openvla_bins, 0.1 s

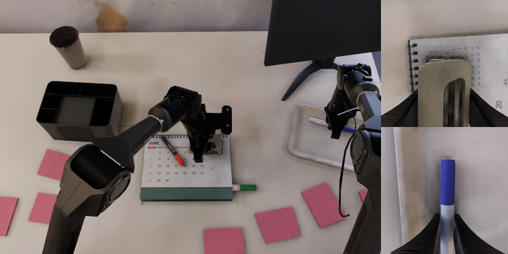R 419 -7 923, 18 50 85, -31 84 -44, 13. L 45 46 891, 27 46 85, -7 88 -46, 46. Camera 849, -2 -44 -90

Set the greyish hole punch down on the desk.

128 129 127 128 128 128 80 128 125 123 129 128 128 1
